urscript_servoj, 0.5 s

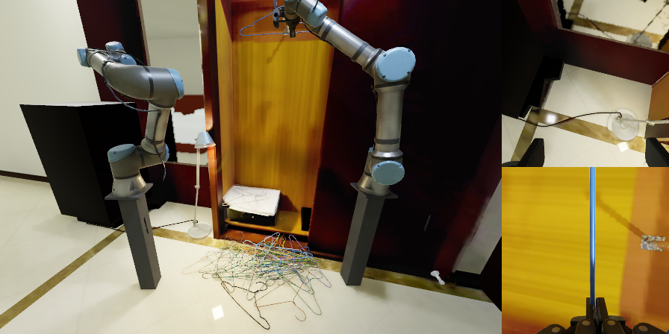R joints -204 -81 48 -93 197 -44, 325 -210 1453, 95 -21 -23, 25 6 97, 4. L joints -45 -55 -109 -85 71 41, 380 710 1082, 49 0 -87, 1 -100 0, 88. Camera -946 46 1149, 93 -3 -35, -3 -100 1
servoj([-3.5615, -1.4148, 0.8424, -1.6183, 3.4441, -0.7610]) # right
rq_move(244) # right
servoj([-0.7801, -0.9568, -1.9069, -1.4801, 1.2452, 0.7157]) # left
rq_move(0) # left

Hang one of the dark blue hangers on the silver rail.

servoj([-3.6200, -1.2557, 0.5072, -0.9448, 3.4312, -0.2612]) # right
rq_move(254) # right
